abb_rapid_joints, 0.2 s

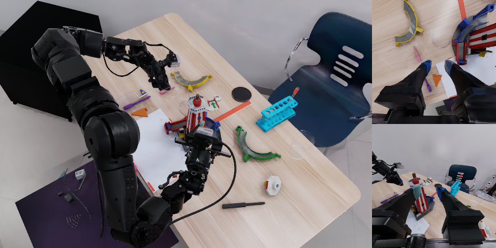R joints -20 45 -8 100 31 25 20, 294 -139 259, 78 63 0, 63 -78 -3, 34. L joints -34 -50 57 92 -61 14 51, 330 161 131, 40 -19 -90, -36 -93 3, 29. Camera -98 -572 1094, 33 47 -82, 83 -56 1
T_ROB_R: MoveAbsJ [-19.8,45.0,-7.5,100.1,30.8,25.1,20.4], vmax, fine, tool0;
T_ROB_R: g_MoveTo 34.4;
T_ROB_L: MoveAbsJ [-34.2,-49.8,56.7,92.0,-60.5,14.5,50.7], vmax, fine, tool0;
T_ROB_L: g_MoveTo 29.4;

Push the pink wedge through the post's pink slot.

T_ROB_R: g_MoveTo 34.9;
T_ROB_L: MoveAbsJ [-32.1,-48.4,56.6,86.2,-60.4,16.9,47.7], vmax, fine, tool0;
T_ROB_L: g_MoveTo 28.4;
